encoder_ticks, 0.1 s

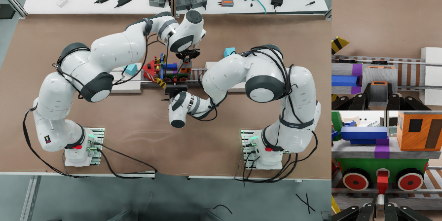R joints 58 35 16 -121 -98 116 150, 341 -16 65, 87 3 -49, 3 -100 0, 13. L joints -65 35 12 -80 -2 119 -60, 424 -78 219, 14 0 -99, 5 -100 0, 29. Camera -248 14 1157, 36 2 -93, 1 -100 -2
2705,2445,2234,667,928,3367,3758,13,1304,2450,2185,1135,2030,3400,1369,29

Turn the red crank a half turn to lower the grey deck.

2702,2444,2235,668,937,3369,3749,28,1304,2450,2185,1135,2030,3400,1369,29
